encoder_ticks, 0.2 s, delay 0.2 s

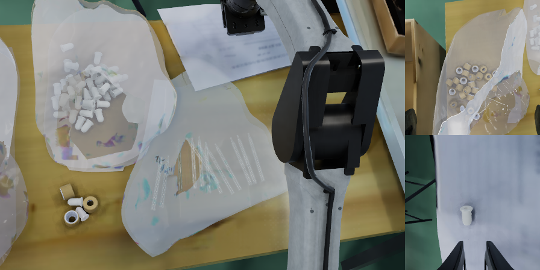R joints 4 141 127 -50 8 86, 582 -233 63, 43 -11 -89, -90 -13 -42, 18. L joints 13 77 99 -83 7 11, 279 291 314, 50 -1 -87, -1 -100 0, 98. Camera 9 -5 707, 44 -20 -88, -9 -98 18
2095,3657,3494,1476,2137,3026,18,2194,2923,3178,1100,2123,2176,98

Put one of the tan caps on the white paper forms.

2081,3429,3206,1522,2020,2727,30,2194,2923,3178,1100,2123,2176,98
